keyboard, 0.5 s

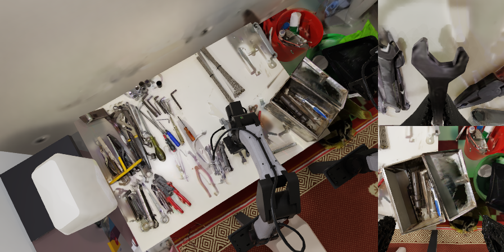R 535 726 289, -24 90 36, 84 1 53, 94. L 191 994 106, 9 98 -19, 89 0 45, 13. Camera 1032, 0 98 19, 100 0 0

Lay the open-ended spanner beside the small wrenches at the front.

L> d1 f20 s2 k1 x13
